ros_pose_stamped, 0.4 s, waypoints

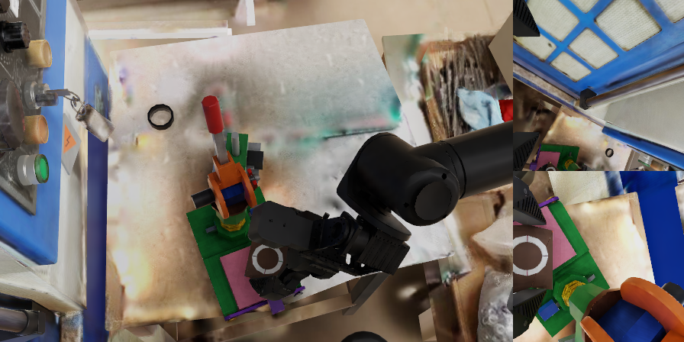R 330 -140 78, 42 27 -86, 55 -83 0, 79. L 265 234 528, 54 -9 -84, -16 -99 0, 108. Camera 169 35 1039, 26 -26 -93, -71 -71 0
right_pose: {position: {x: 0.3299, y: -0.1397, z: 0.0777}, orientation: {x: -0.924, y: -0.278, z: -0.251, w: 0.073}}
right_gripper: {position: 0.0786}
left_pose: {position: {x: 0.2653, y: 0.2339, z: 0.5277}, orientation: {x: 0.956, y: -0.077, z: 0.282, w: 0.024}}
left_gripper: {position: 0.1077}

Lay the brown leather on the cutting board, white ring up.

right_pose: {position: {x: 0.3359, y: -0.1230, z: 0.0666}, orientation: {x: -0.917, y: -0.303, z: -0.248, w: 0.080}}
right_gripper: {position: 0.0372}
left_gripper: {position: 0.1078}
